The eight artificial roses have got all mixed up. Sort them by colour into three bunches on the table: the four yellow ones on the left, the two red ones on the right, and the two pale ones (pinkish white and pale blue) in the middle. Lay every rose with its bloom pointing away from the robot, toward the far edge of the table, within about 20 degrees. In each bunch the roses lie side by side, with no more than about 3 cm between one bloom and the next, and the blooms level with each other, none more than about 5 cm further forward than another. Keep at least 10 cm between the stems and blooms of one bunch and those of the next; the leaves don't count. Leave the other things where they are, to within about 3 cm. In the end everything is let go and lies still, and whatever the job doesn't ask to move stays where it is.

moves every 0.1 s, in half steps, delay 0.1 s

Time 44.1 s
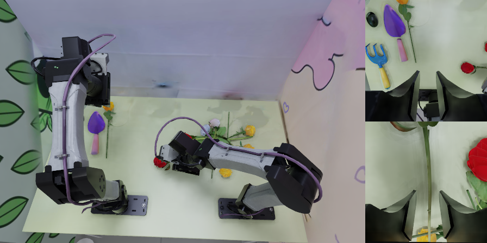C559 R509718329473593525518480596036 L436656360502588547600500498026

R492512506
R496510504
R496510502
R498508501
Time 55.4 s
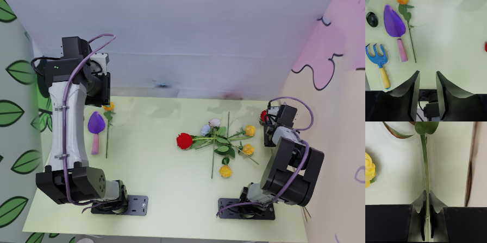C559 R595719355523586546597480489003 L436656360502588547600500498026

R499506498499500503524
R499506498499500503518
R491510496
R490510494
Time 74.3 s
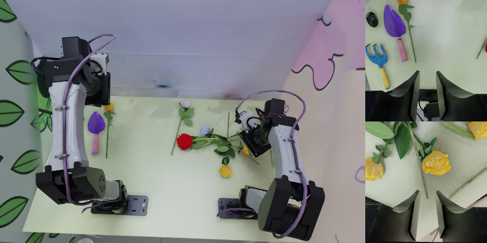C559 R569702335485596524582498558025 L436656360501588547600500498026

R499506471506468513500
R483510484506476513500
R478506491506482513500
R478496500508488512500
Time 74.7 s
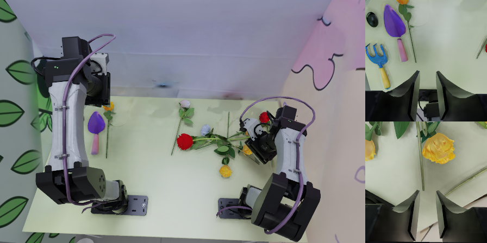C559 R573705331482596520574500567025 L436656360501588547600500498026

R479492504511492512500
R482490505511494512500
R482490505510494511500
R480488505510494511500
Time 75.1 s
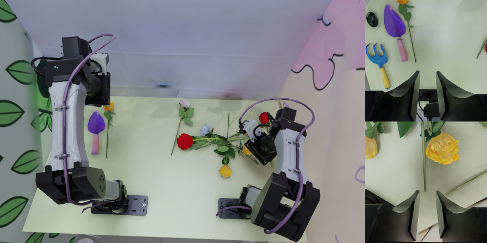C559 R573706330481596520573501568025 L436656360501588547600500498026

R480488505510494511500
R480488505510494511500
R480488505510494511500
R480488505510496511500
R480488505510496511500
R482488505509496509500
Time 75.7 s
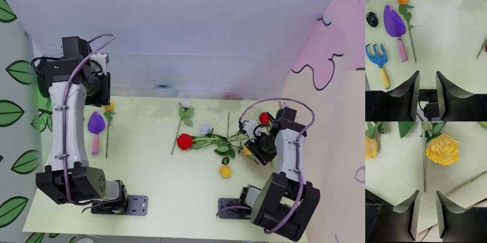C559 R572706330480596520572501569025 L436656360501588547600500498026

R484488504508496507500
R486488503508496507500
R486488503508496507500
R486488503508498507500
R486488503508498507500
R486488503508498507500
R486488503508498507500
R486490503508498507500
R486490503506498508500
R487492502505498506500
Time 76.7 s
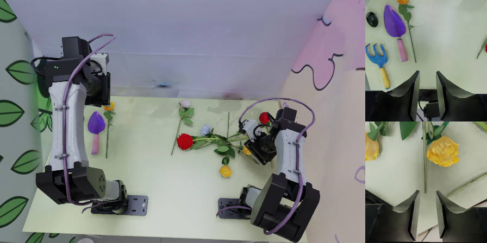C559 R572705331479595522572501569025 L436656360501588547600500498026

R489492501504498507500
R491494500503498505500
R491494500503498505500
R491494500503498505500
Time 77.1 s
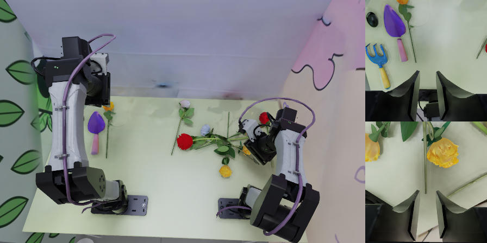C559 R571705331478595522572501569025 L436656360501588547600500498026

R487506505503498505500
R480518510503498505500
R481534512504498504500
R482544518504500504500
R489540519506502504500
R493534521506502504500
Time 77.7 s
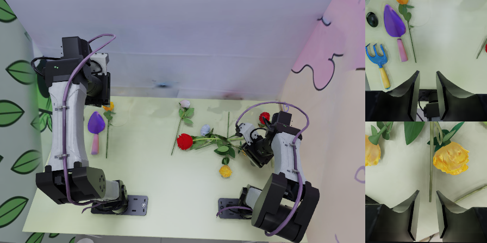C559 R569711330477595520571502570025 L436656360501588547600500498026

R496520520508502503500
R496514518506502504500
R495506516506500504500
R493504513
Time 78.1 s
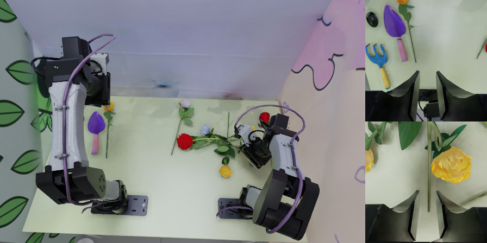C559 R570714331477595522571501570025 L436656360501588547600500498026

R492502511
R493502508
R493500508
R492500506
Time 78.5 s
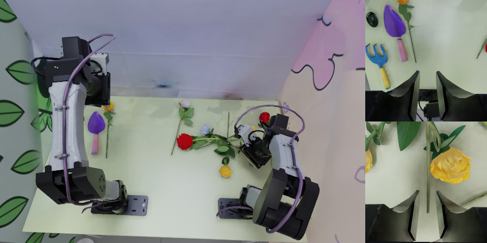C559 R570715331477595522571500570025 L436656360501588547600500498026

R492500506
R492500506
R492500506
R492500506
R492500506
R494500505
R496500504
R497500504
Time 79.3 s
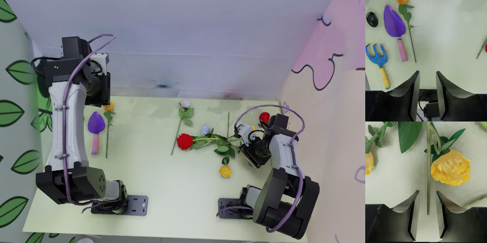C559 R569715332476594523571501570025 L436656360501588547600500498026

R497500504
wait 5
R498500501500502500475
R498500501500502500475
R500498500500500500487
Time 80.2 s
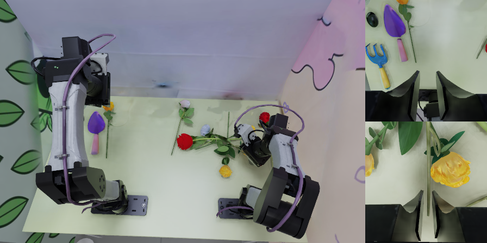C559 R569715332475594523571501570008 L436656360501588547600500498026

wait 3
R501490502
R501478502
R502452504
R502426504
R502404499
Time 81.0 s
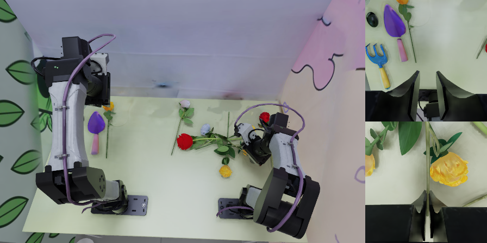C559 R569713333476594523572501570003 L436656360501588547600500498026

R497398490
R495410480
R493424477494500501498
R492452475492500502498
